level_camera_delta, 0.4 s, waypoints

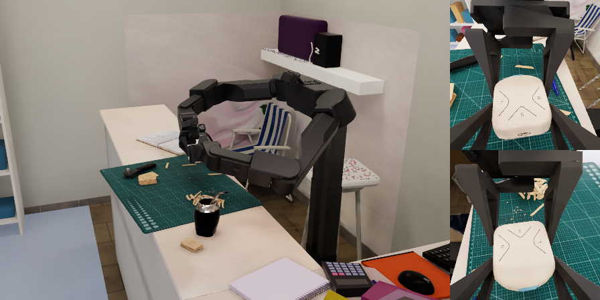R -116 661 1780, 24 62 -75, -95 0 -31, 63. L -101 657 1748, -28 43 86, 95 1 31, 61. Camera 772, 0 34 94, 100 0 0

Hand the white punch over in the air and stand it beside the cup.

R502500500500500499537 L500500498500499500490
